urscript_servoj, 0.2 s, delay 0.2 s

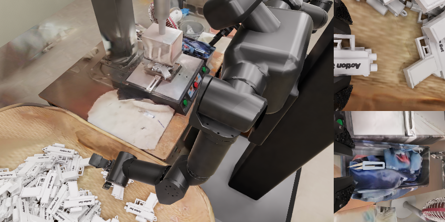R joints 51 -46 -51 -120 -62 60 4, 276 -545 170, 50 -3 -87, -6 -100 0, 35. L joints -9 18 -2 -65 27 43 5, 423 357 -115, 42 4 -91, 20 -98 5, 67. Camera -15 549 975, 28 -51 -81, -88 -48 0
servoj([0.8970, -0.8113, -0.8876, -2.0953, -1.0748, 1.0432, 0.0663]) # right
rq_move(147) # right
servoj([-0.1641, 0.3125, -0.0269, -1.1275, 0.4794, 0.7581, 0.0806]) # left
rq_move(47) # left

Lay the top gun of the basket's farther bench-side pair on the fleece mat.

servoj([0.8547, -0.7094, -0.8379, -2.2054, -1.1192, 1.0459, -0.1018]) # right
rq_move(128) # right
servoj([0.0029, 0.3253, 0.0868, -1.6775, 0.6001, 1.0561, 0.2566]) # left
rq_move(173) # left
